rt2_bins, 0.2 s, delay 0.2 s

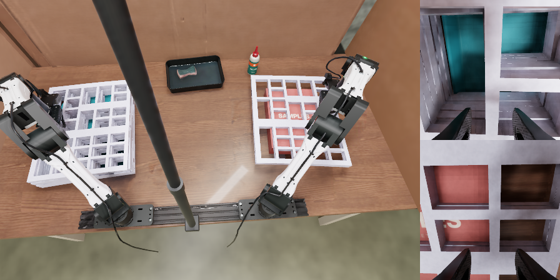R 346 -520 110, 6 1 -100, -9 -100 -2, 38. L 345 524 97, 6 0 -100, 7 -100 0, 35. Camera -162 -45 873, 47 -2 -88, -5 -100 -1

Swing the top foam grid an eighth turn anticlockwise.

0 128 128 128 128 128 128 149 128 128 128 128 128 128 161
